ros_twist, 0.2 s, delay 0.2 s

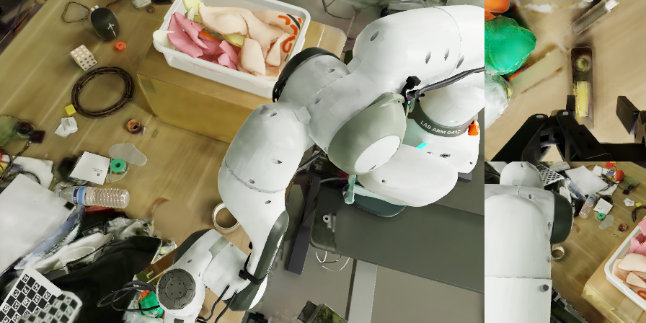R 423 540 57, 3 2 -100, -58 -81 -3, 46. Camera 293 519 1033, 12 -37 -92, -95 -31 0

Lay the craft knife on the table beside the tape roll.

twist: {linear: {x: -0.002, y: 0.002, z: -0.035}, angular: {x: 0.01, y: 0.01, z: 0.00}}
gripper: {position: 0.047}
